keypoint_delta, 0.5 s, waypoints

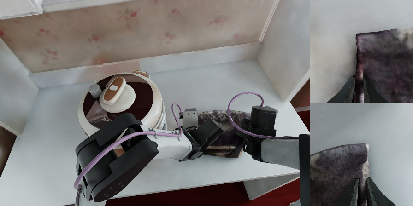R 312 653 334, 32 70 63, 84 9 -53, 9. L 72 666 340, 1 71 71, 100 -3 1, 9. Camera 691, -7 81 58, 100 9 0

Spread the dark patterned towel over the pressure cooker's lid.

R498478513496480518481482529 L509464509509478517527483516
